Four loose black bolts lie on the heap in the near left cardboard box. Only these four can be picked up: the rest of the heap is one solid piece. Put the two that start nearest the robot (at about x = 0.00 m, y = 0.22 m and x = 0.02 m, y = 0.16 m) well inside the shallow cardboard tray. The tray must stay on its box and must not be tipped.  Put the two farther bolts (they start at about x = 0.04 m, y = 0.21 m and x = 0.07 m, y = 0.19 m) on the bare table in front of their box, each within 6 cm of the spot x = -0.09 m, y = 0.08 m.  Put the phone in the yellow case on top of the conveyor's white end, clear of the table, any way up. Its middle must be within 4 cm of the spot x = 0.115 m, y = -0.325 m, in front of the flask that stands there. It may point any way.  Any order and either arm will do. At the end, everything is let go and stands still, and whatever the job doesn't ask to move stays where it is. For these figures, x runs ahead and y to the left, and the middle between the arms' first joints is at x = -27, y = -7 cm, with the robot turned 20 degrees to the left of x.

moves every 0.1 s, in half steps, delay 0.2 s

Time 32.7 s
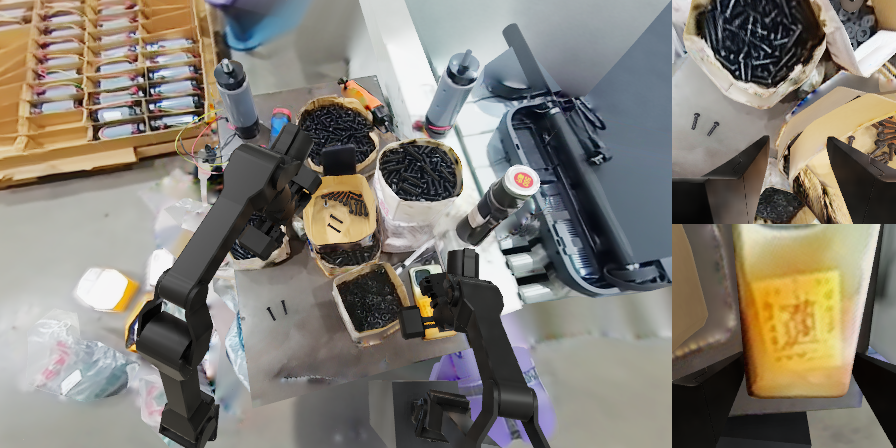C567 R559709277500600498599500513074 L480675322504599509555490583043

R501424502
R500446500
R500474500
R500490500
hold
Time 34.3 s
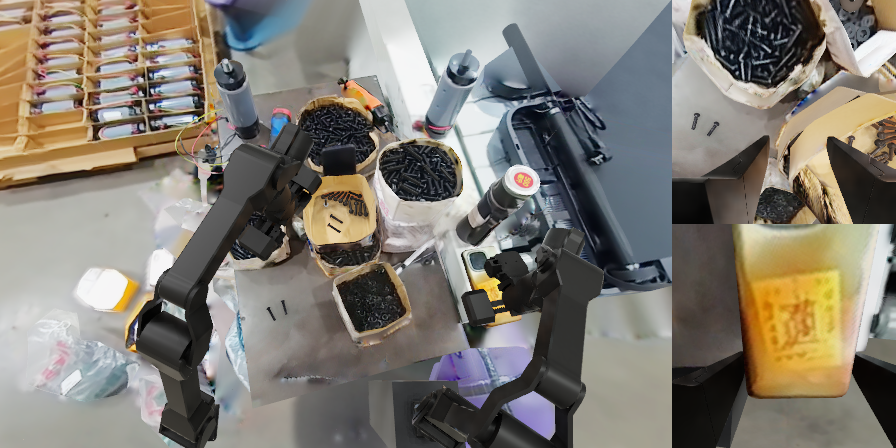C567 R587694282499600498598501519074 L480675322504599509555490583043

R502514499500498500514
R500504500500500500513
R500502500500500500512
hold
hold
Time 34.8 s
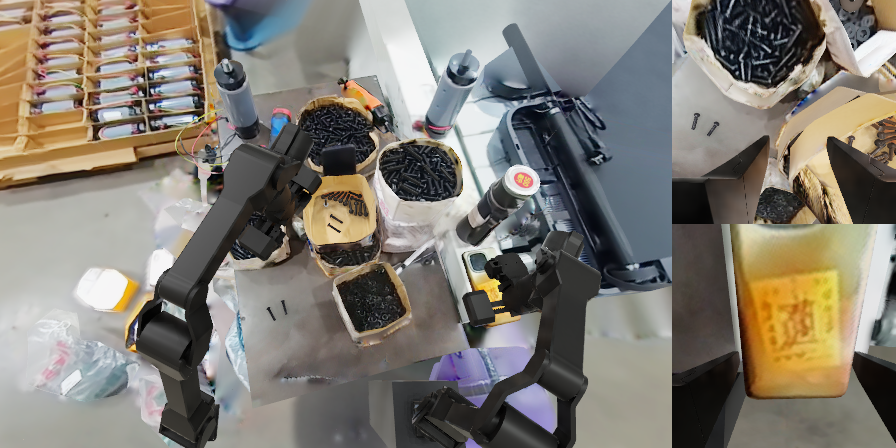C567 R588698282499600498598501519087 L480675322504599509555490583043

hold
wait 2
R500478500
R500452500
R500434496
R502430490
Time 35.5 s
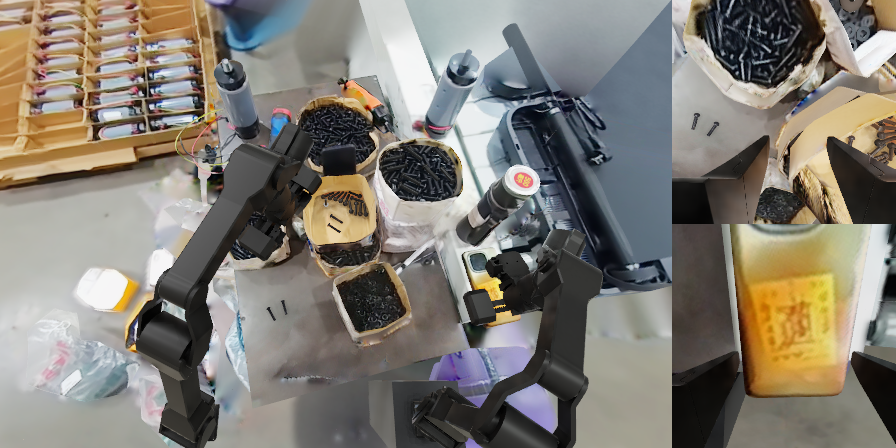C567 R588695282499600498598501519085 L480675322504599509555490583043

R503444489
R502460490
R500480496
R500492500
hold
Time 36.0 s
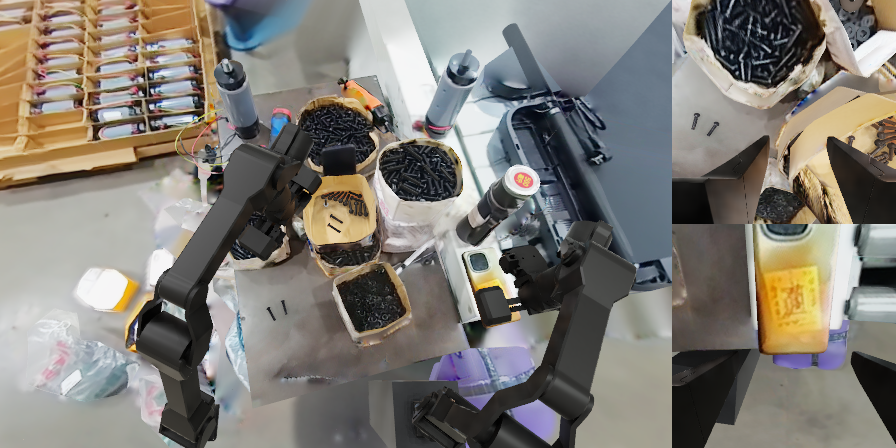C567 R589682280499600498598502518085 L480675322504599509555490583043

hold
hold
hold
hold
hold
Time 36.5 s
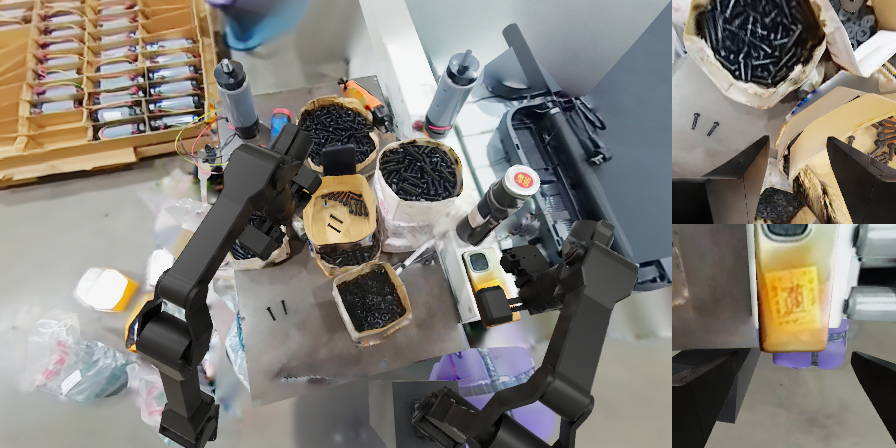C567 R589682280499600498598501518085 L480675322504599509555490583043

hold
hold
hold
hold
hold
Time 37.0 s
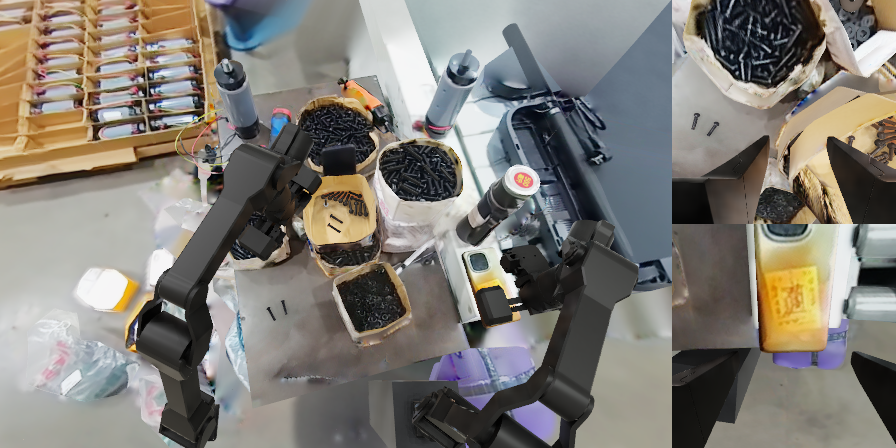C567 R589682280499600498598501518085 L480675322504599509555490583043

hold
hold
hold
hold
hold
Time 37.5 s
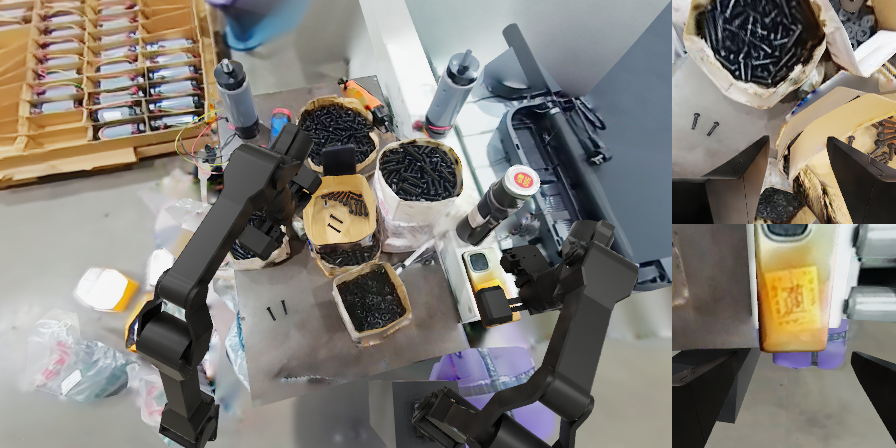C567 R589682280499600498598501518085 L480675322504599509555490583043

done
